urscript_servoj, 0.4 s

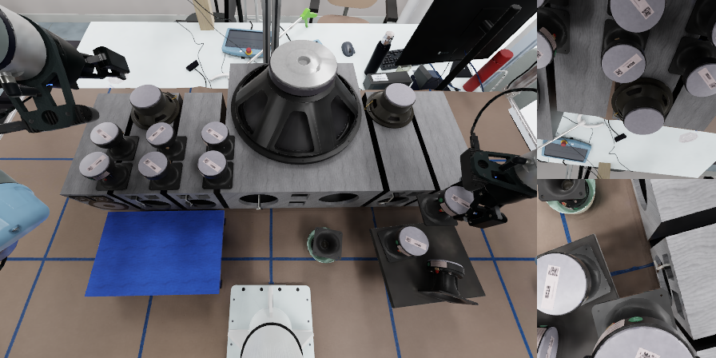R joints 56 -99 144 -105 126 -31, 318 -469 292, -1 -1 -100, 96 -27 -1, 81. L joints -57 -126 -141 -52 -93 115, 516 341 496, 59 16 -80, -27 96 0, 87. Camera 165 11 811, 39 -1 -92, -1 -100 1
servoj([0.9764, -1.7279, 2.5050, -1.8347, 2.1904, -0.5402]) # right
rq_move(18) # right
servoj([-1.0029, -2.2018, -2.4527, -0.8999, -1.6305, 2.0007]) # left
rq_move(1) # left

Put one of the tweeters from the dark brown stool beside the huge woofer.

servoj([1.0276, -1.5605, 2.5110, -2.0272, 2.2138, -0.6012]) # right
rq_move(135) # right
rq_move(0) # left
